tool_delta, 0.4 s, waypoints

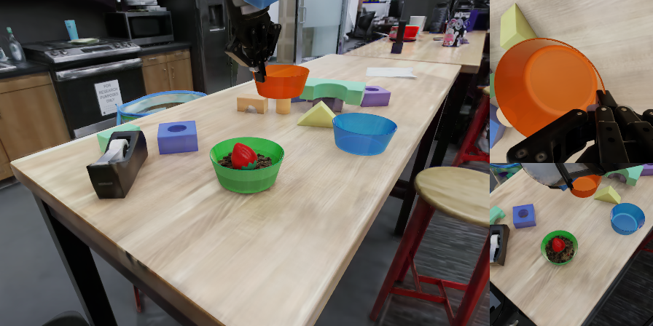R 29 133 601, 19 97 17, -73 26 -63, 2. Camera 263, -1 48 88, 100 1 0

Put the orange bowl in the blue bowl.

R664450517498501498498
